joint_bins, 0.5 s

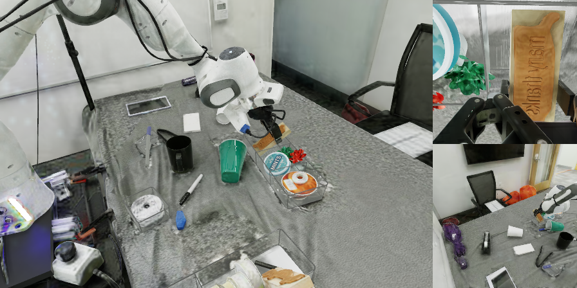R joints 3 49 -6 -98 20 172 -12, 762 -65 65, 42 -4 -91, 15 99 2, 51. Camera 256 -734 628, 32 75 -58, 90 -44 -6

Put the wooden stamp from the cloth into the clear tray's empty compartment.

132 122 124 123 127 126 130 202
